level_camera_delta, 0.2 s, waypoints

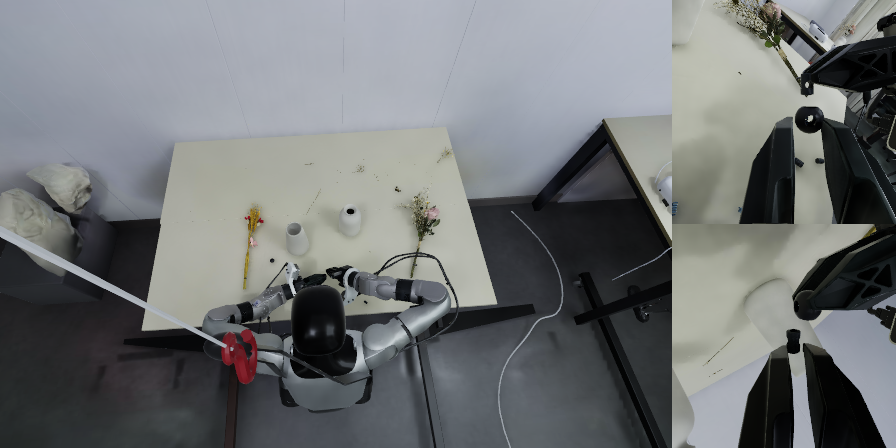R -23 1038 373, -69 58 45, -73 -54 -42, 6. L -47 1058 355, 90 7 42, 38 -59 -71, 14. Camera 1160, 0 89 46, 100 0 0

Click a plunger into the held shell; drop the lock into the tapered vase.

R495497498502498501494 L500500500500500500486
